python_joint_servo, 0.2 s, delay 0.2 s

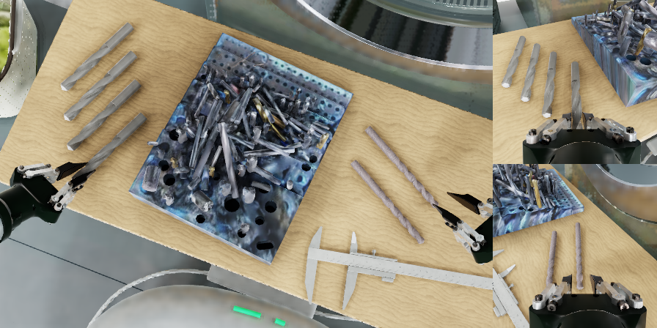R joints 37 21 -109 105 64 -2 -14, 436 -194 298, 36 61 -71, 86 -52 0, 27. L joints 138 -20 -55 -119 -54 2 -3, 305 333 267, 64 -29 -71, -40 -92 1, 16. Camera 202 34 1221, 20 7 -98, 34 -94 0
right.servo_j([0.651, 0.370, -1.909, 1.824, 1.123, -0.032, -0.243])
right.gripper.move(0.027)
left.servo_j([2.416, -0.354, -0.953, -2.078, -0.944, 0.040, -0.049])
left.gripper.move(0.016)

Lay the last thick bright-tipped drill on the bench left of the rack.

left.servo_j([2.394, -0.331, -0.922, -2.057, -0.954, 0.021, -0.055])
left.gripper.move(0.031)
